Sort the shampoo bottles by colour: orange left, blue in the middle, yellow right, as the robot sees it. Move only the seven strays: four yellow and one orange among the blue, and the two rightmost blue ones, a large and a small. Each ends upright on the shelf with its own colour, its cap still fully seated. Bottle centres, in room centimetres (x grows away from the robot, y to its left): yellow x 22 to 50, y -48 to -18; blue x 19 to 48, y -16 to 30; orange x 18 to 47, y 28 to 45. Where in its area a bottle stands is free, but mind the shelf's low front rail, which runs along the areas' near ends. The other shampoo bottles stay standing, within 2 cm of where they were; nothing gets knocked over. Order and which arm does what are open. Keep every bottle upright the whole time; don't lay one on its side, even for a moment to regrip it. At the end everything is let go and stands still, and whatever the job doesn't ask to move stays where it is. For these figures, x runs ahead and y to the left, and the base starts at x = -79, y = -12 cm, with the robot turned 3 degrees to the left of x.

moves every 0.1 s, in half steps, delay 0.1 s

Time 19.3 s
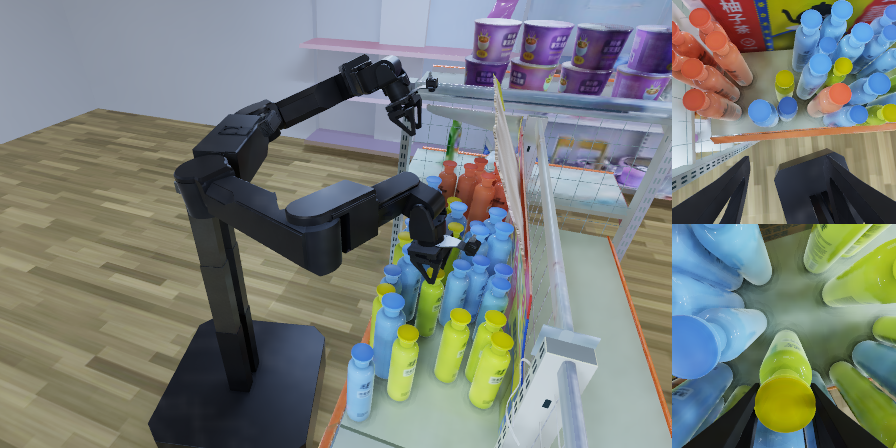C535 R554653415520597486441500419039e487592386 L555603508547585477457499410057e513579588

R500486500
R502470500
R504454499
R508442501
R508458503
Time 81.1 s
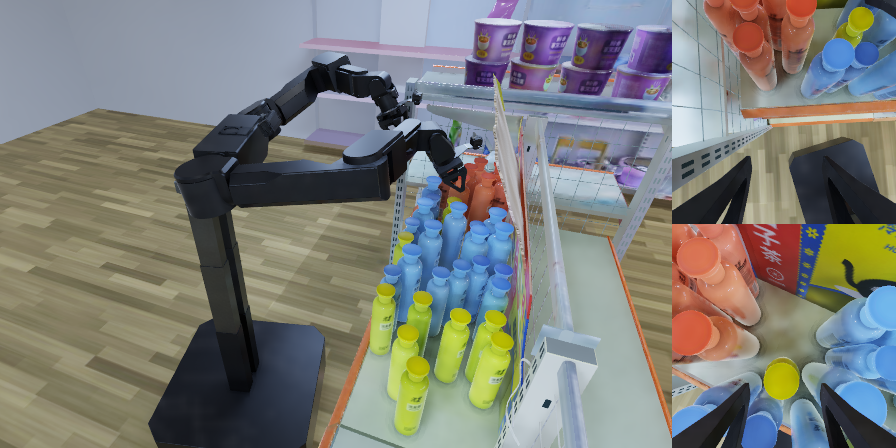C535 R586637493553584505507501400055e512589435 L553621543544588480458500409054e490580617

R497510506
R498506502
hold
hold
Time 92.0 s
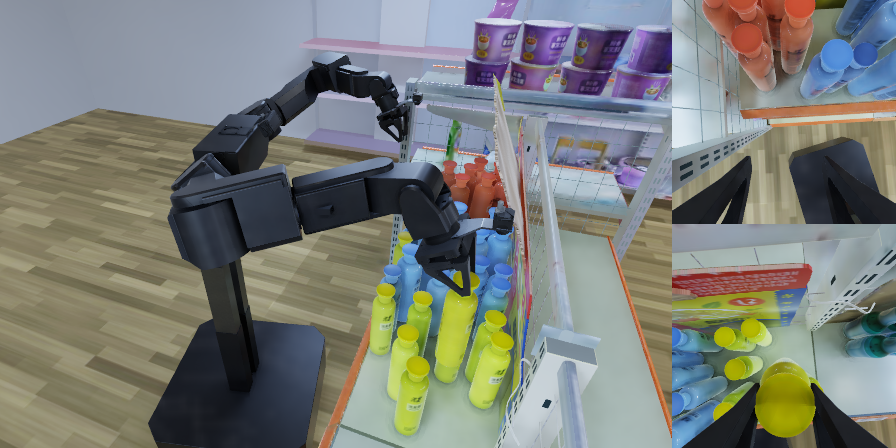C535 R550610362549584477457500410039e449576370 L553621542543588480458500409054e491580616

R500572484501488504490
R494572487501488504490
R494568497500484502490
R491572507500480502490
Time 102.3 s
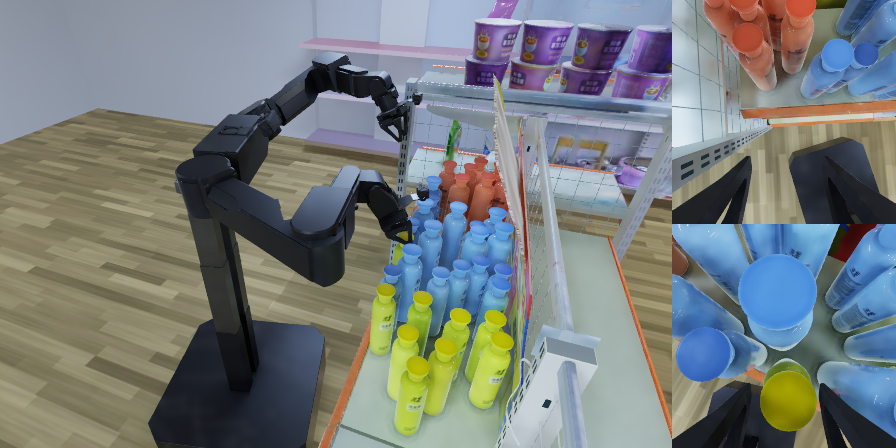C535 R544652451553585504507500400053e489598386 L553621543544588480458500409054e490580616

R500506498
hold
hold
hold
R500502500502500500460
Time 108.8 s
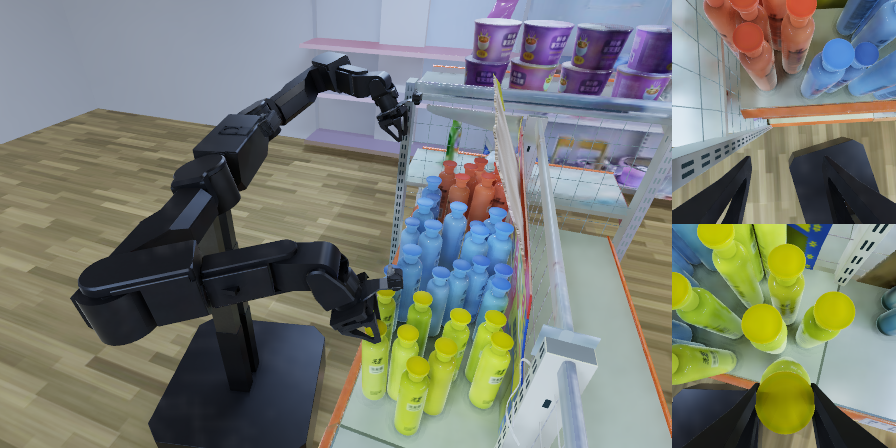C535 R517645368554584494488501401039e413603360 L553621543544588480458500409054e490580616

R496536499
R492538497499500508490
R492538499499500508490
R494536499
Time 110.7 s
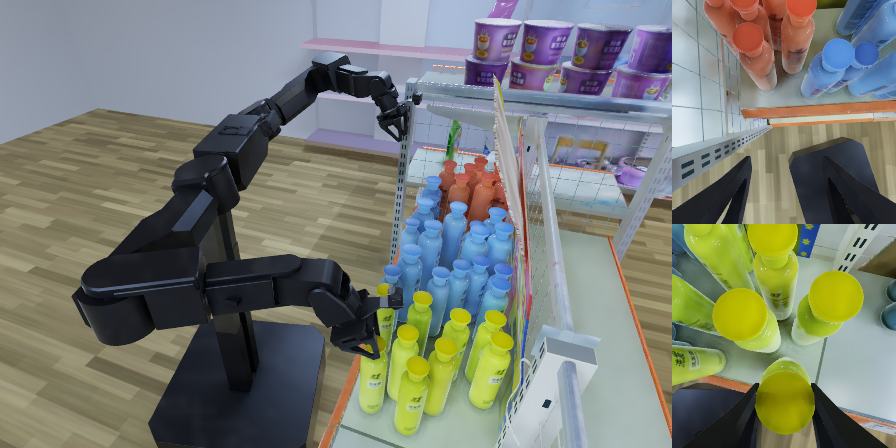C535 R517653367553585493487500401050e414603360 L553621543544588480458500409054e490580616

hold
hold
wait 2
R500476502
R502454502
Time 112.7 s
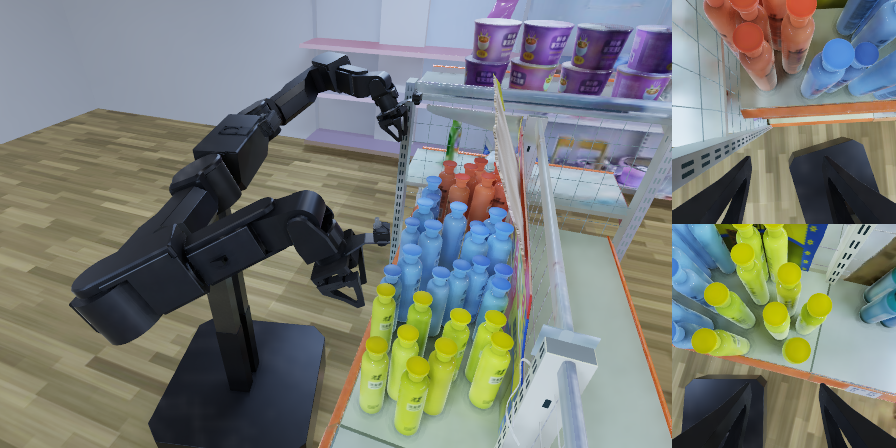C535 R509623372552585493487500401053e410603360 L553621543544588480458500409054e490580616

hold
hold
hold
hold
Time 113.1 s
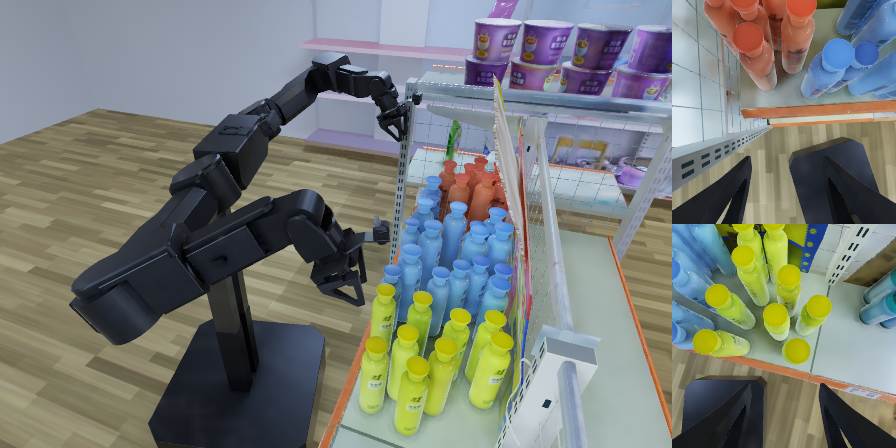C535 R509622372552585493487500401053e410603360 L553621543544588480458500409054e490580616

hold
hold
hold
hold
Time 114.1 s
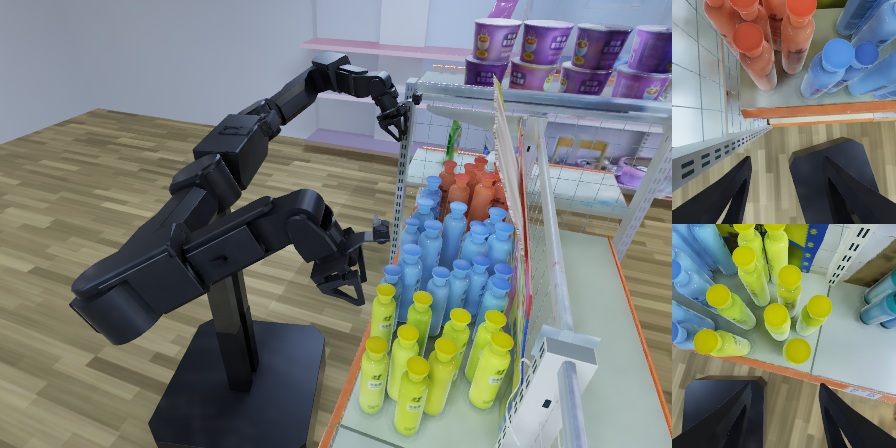C535 R509622372552585493487500401053e410603360 L553621543544588480458500409054e490580616

done
